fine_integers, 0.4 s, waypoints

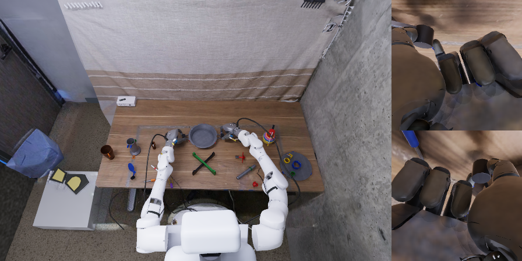R 716 -136 36, 1 26 -96, -100 -1 -1, 25, tips -48 -148 231, -47 -179 231, -22 -142 136, 2 -144 130, 17 -149 127. L 715 142 37, 26 -43 -86, 86 50 1, 23, tips -71 153 214, -70 186 215, -40 150 120, -16 154 117, 1 158 112. Camera -108 40 1402, 54 1 -84, -1 -100 -2
71564,-13614,3620,-20814,20684,2708,2475,-4807,-14773,23064,-4674,-17860,23112,-2184,-14206,13606,180,-14399,13017,1728,-14870,12667,71460,14248,3730,13271,23041,-3520,2331,-7133,15325,21355,-7009,18619,21532,-3981,14954,11959,-1558,15368,11669,106,15785,11185

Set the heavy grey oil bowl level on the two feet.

70292,-13623,10184,-20669,20904,2674,0,-4806,-14774,23064,-4671,-17853,23110,-2184,-14206,13606,183,-14394,13025,1728,-14870,12667,70646,14084,10269,13475,22960,-3569,0,-7133,15325,21355,-7007,18618,21531,-3982,14954,11959,-1558,15368,11669,107,15780,11192
